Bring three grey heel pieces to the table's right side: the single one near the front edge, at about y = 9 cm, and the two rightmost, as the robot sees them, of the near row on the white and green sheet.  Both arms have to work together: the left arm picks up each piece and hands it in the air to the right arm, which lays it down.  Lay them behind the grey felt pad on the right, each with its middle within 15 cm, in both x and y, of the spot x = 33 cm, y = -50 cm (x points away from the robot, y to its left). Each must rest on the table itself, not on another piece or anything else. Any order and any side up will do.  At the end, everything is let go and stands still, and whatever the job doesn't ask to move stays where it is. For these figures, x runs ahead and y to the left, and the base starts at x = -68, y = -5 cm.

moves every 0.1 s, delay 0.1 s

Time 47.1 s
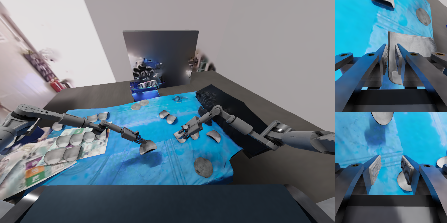C543 R517661349446584502487490599037e622605309 L457679352568573498537464414012e353568322 E500543

R442498471505481498500 L510498508500504500490
R440500473503485499500 L503500502
R444503478502492499500
R449506482e453508495
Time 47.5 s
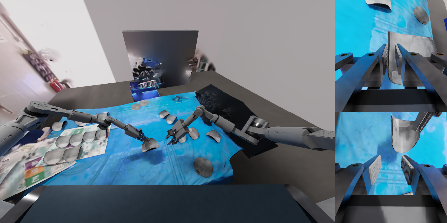C543 R493661338449586495466485593037e603605314 L459679353568573496534464413012e358568326 E500543

R462505486e465507493
R473503489
R487502495
R496500498
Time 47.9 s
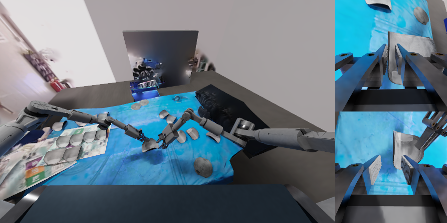C543 R482664334449586495465485592037e592606313 L459679353568573495534463413012e358568326 E500543

hold
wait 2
R498503501498498504500
R495505501496497507500
R489512502492498511500
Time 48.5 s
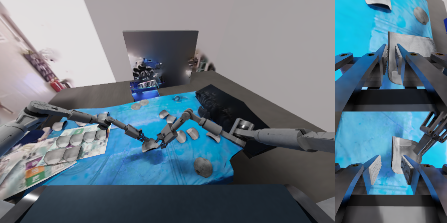C543 R480663334445583492463484592037e591607312 L459679353568573495534463413012e358568326 E500543

R484519502489497516500
R482524499491498511500
R480524496495500505500
R483518495
